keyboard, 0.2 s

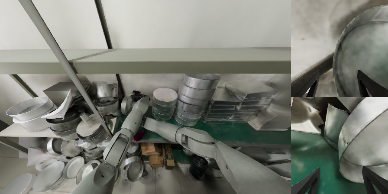R -182 673 576, -80 25 55, 35 -56 75, 69. L -144 508 716, -65 33 69, -13 84 -53, 65. Base. Camera 730, -1 60 80, 100 1 0

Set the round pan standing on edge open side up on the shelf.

R> a11 f5 w8 x5 L> f9 w9 e1 j1
